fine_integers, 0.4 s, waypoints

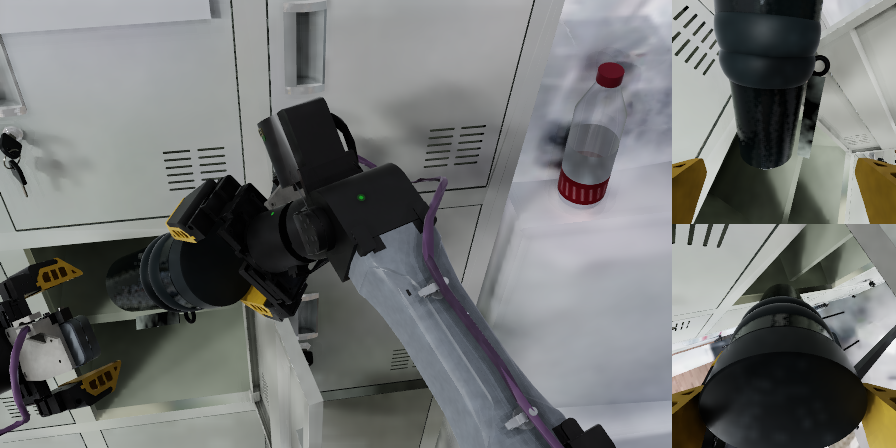R 257 -58 521, 39 61 -69, -34 -60 -72, 87. L 250 79 454, 57 -77 -29, -72 -29 -63, 93. Camera -230 -77 1112, 66 -13 -74, -16 -99 3
25726,-5802,52104,-22746,6194,-3027,8748,24969,7869,45350,16452,-17869,17821,9295

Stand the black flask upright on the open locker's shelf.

25088,-5910,51093,-23210,6226,-2527,4749,24715,7544,45433,15870,-18056,17867,9300
